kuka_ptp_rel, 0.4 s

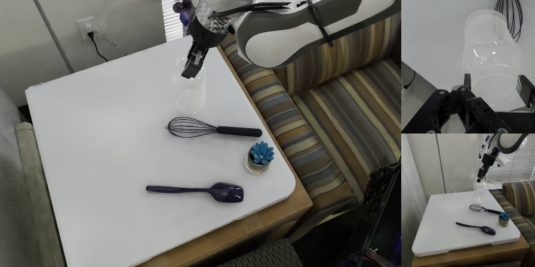R joints -32 38 34 -102 -24 151 -10, 737 2 229, 31 10 -95, -34 94 -1, 60. Camera 428 435 875, 26 -40 -88, -84 -54 0

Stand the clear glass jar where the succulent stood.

PTP_REL {A1 4.36, A2 -0.37, A3 -0.62, A4 0.12, A5 -0.52, A6 0.12, A7 3.60}
GRIP(19.7)
